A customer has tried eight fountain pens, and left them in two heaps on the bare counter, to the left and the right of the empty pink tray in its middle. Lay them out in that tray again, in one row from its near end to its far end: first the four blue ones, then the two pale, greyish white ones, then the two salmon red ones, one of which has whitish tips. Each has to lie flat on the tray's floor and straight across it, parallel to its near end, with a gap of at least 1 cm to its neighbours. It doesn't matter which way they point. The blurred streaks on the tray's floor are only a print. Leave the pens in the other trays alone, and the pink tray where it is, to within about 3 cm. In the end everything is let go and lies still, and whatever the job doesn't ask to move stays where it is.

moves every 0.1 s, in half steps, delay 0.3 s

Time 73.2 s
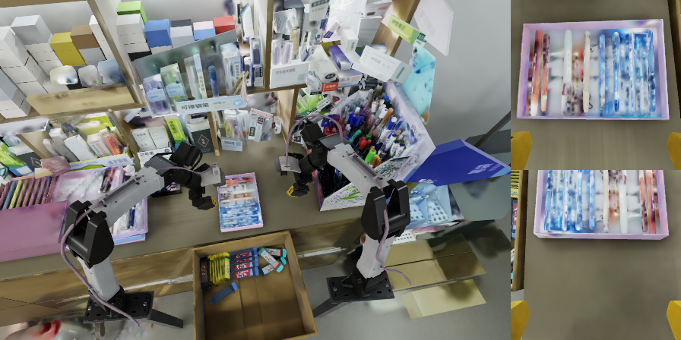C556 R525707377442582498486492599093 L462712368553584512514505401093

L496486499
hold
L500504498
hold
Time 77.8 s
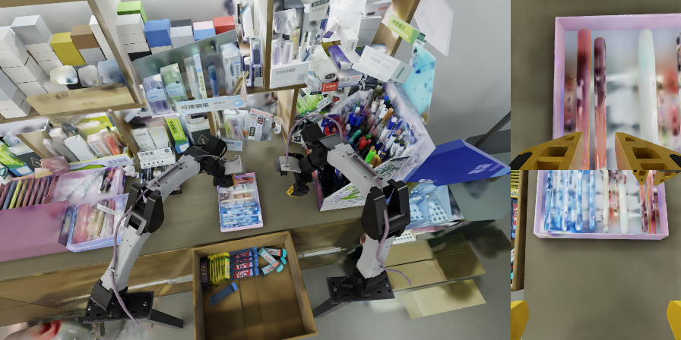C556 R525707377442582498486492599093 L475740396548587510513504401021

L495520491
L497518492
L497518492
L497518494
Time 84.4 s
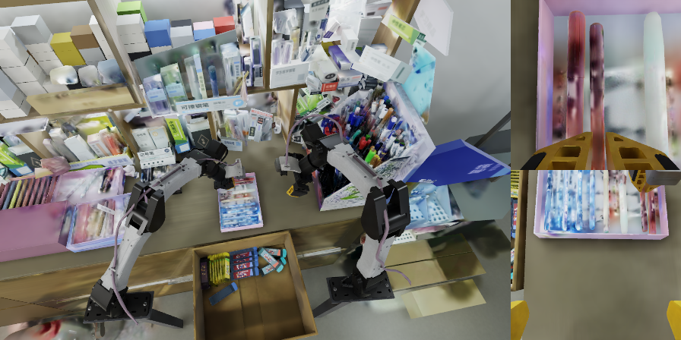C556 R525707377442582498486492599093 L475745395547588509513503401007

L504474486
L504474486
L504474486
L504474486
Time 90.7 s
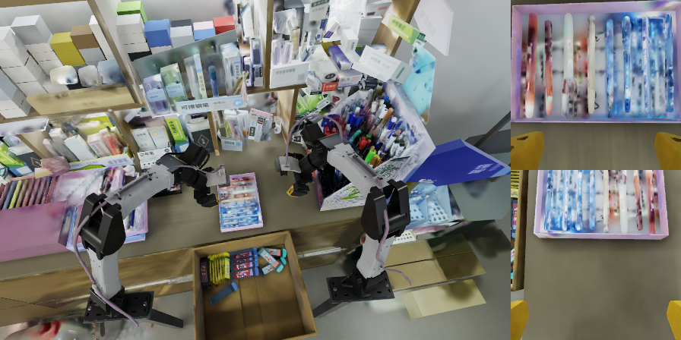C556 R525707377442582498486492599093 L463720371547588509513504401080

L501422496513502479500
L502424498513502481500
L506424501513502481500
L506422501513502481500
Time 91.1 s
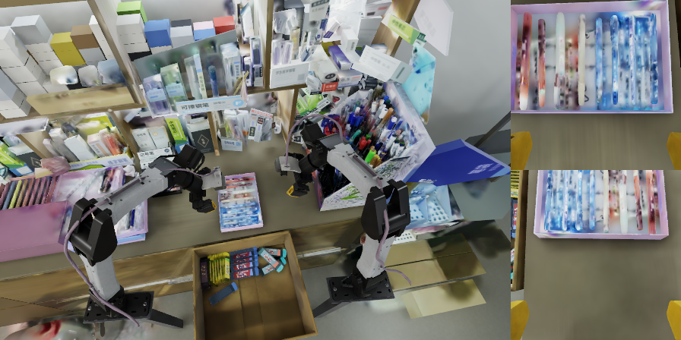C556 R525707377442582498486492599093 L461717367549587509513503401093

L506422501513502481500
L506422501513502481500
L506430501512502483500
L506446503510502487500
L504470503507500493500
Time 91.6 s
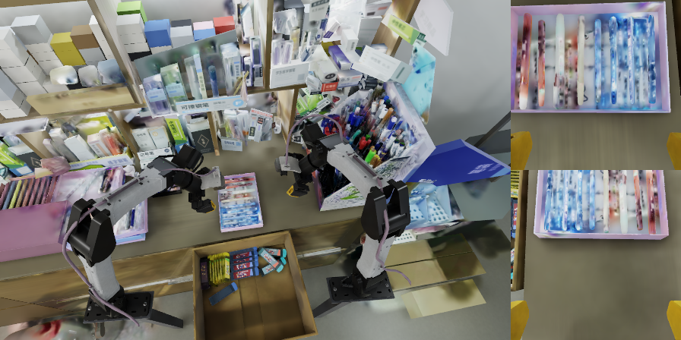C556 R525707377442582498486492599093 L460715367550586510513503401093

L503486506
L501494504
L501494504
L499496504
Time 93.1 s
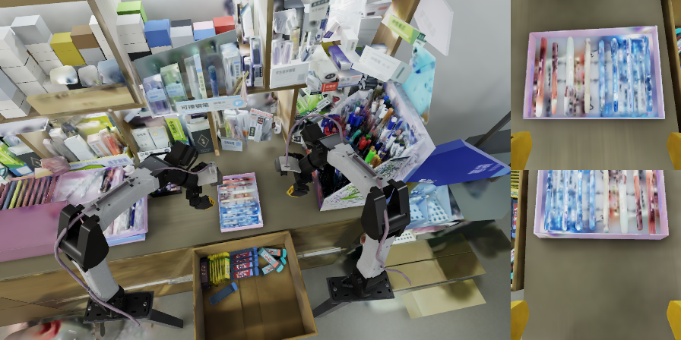C556 R525707377442582498486492599093 L461708367556582513513508401093

hold
hold
hold
hold
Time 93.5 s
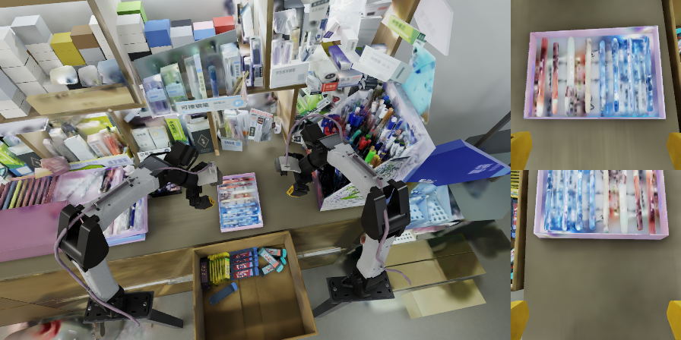C556 R525707377442582498486492599093 L461708367556582514513508401093

hold
hold
hold
hold
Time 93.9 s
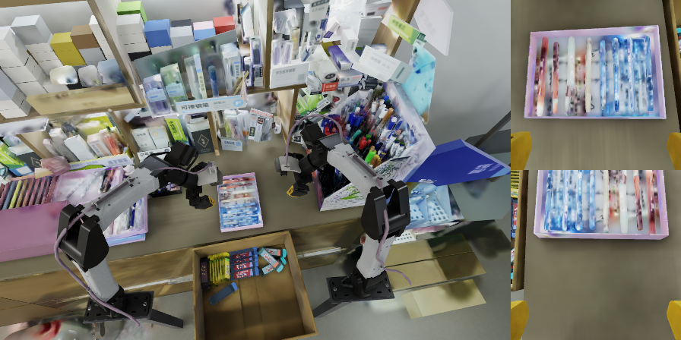C556 R525707377442582498486492599093 L461708368556582514513508401093

done
